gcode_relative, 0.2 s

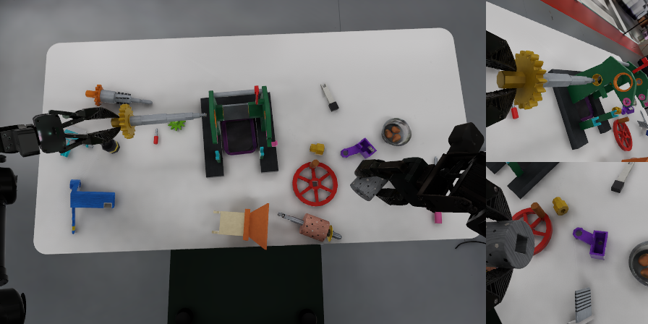R 352 -280 133, 10 33 -94, -66 -68 -31, 55. L 514 298 123, 29 -80 -52, -91 -5 -42, 22. Camera 284 -8 867, 17 1 -99, -3 -100 -1

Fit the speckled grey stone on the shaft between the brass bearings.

T1 G91 G1 X9.3 Y23.1 Z40.3 A1.9 B-5.2 C-2.6 S42.5
T2 G91 G1 X0.0 Y0.0 Z0.0 A0.0 B0.0 C0.0 S8.2
